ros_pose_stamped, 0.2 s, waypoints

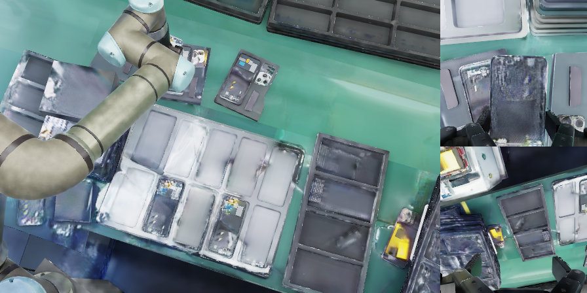R 374 -327 422, 47 0 -88, -2 100 -1, 88. L 711 421 73, -1 0 -100, -21 98 0, 69. Camera 295 -78 1383, 22 15 -96, 58 -82 0
right_pose: {position: {x: 0.3736, y: -0.3273, z: 0.4218}, orientation: {x: -0.010, y: 0.971, z: -0.002, w: 0.240}}
right_gripper: {position: 0.0876}
left_pose: {position: {x: 0.7105, y: 0.4212, z: 0.0734}, orientation: {x: 0.104, y: -0.995, z: 0.001, w: 0.003}}
left_gripper: {position: 0.0693}

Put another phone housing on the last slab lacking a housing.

left_pose: {position: {x: 0.6954, y: 0.4970, z: 0.0706}, orientation: {x: 0.099, y: -0.995, z: 0.001, w: 0.006}}
left_gripper: {position: 0.0671}
